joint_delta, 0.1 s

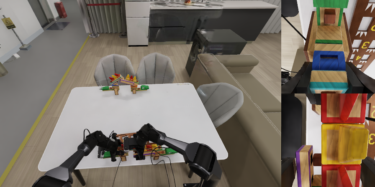R joints 52 104 -79 8 61 -45, 213 30 122, -2 20 -98, 100 7 0, 80. L joints -15 81 -45 -38 53 -87, 218 120 119, 4 -51 -86, 100 7 0, 31. Camera -68 23 907, 69 -3 -72, -5 -100 0

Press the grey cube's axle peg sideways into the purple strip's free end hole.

R501498499500500503501 L507500504495504497469
